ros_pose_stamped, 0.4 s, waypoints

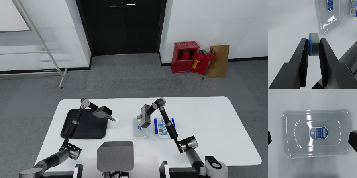R 465 -100 167, 5 35 -94, 100 -6 3, 80. L 499 124 158, -17 -65 -74, -19 -72 67, 9. Camera -62 -64 1258, 63 0 -78, -2 -100 -2
right_pose: {position: {x: 0.4654, y: -0.0997, z: 0.1673}, orientation: {x: -0.714, y: -0.676, z: -0.142, w: 0.110}}
right_gripper: {position: 0.0805}
left_pose: {position: {x: 0.4991, y: 0.1244, z: 0.1584}, orientation: {x: 0.925, y: -0.121, z: -0.044, w: 0.357}}
left_gripper: {position: 0.0093}

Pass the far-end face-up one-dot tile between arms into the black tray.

right_pose: {position: {x: 0.4380, y: -0.1748, z: 0.1576}, orientation: {x: -0.606, y: -0.788, z: -0.088, w: 0.070}}
right_gripper: {position: 0.0818}
left_pose: {position: {x: 0.4931, y: 0.2307, z: 0.1272}, orientation: {x: 0.984, y: -0.129, z: -0.012, w: 0.126}}
left_gripper: {position: 0.0027}
